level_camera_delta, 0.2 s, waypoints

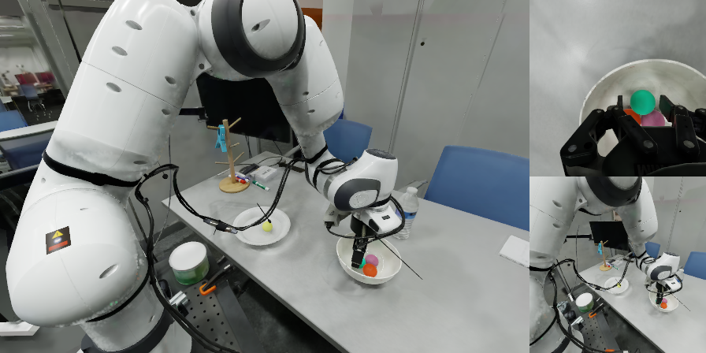R 246 575 489, -3 100 -1, 45 2 89, 57. Camera 625, -3 49 87, 100 6 0

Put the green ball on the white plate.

R506511503501501496501
